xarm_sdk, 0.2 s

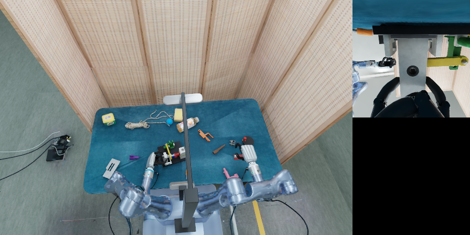R 320 -365 194, 36 72 -60, 86 0 52, 30, tips -31 98 112, -51 121 134, -52 87 95, -55 85 65, -70 83 53. L 348 96 85, 25 -97 -1, 97 25 0, 40, tips 23 97 120, 45 126 140, 38 76 82, 48 74 63, 62 70 51. Camera -181 36 1406, 54 -2 -84, -6 -100 -1
right.set_servo_cartesian([319.8, -365.1, 193.5, 139.1, -37.9, 118.1])
right.set_gripper_position(267)
right.move_thumb(-31.3, 98.5, 111.9)
right.move_index(-51.4, 120.7, 133.9)
right.move_middle(-52.4, 86.8, 94.9)
right.move_ring(-55.1, 84.6, 64.8)
right.move_little(-70.4, 82.7, 53.1)
left.set_servo_cartesian([347.9, 96.5, 85.1, -168.2, 89.5, 116.2])
left.set_gripper_position(356)
left.move_thumb(22.8, 97.5, 119.6)
left.move_index(44.8, 126.2, 139.6)
left.move_middle(38.2, 75.8, 82.4)
left.move_ring(48.3, 74.5, 63.2)
left.move_little(62.4, 70.3, 51.2)

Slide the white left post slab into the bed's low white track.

right.set_gripper_position(314)
right.move_index(-51.4, 120.6, 133.9)
left.set_servo_cartesian([349.2, 93.1, 85.1, -172.9, 89.5, 111.6])
left.set_gripper_position(0)
left.move_thumb(22.9, 97.3, 119.9)
left.move_little(62.3, 70.3, 51.1)
